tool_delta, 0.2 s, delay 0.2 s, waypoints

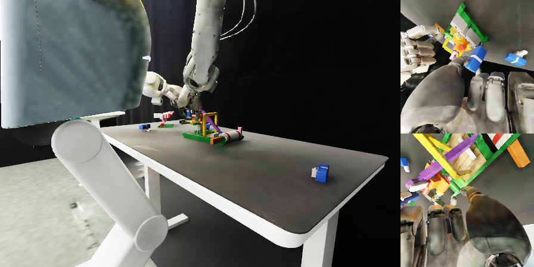R -28 108 871, 31 87 39, 73 5 -68, 22, tips -36 -80 201, -31 -106 199, -18 -75 101, 2 -78 93, 20 -85 82. L -52 69 1018, 52 76 -40, 64 -3 77, 26, tips -46 83 195, -45 118 196, -21 77 100, 0 79 94, 18 86 83. Camera 200, 0 19 98, 100 0 0

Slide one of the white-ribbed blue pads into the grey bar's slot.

R500500500499500501502t500499500i500501500r500500500 L503499506500500500474i500500500
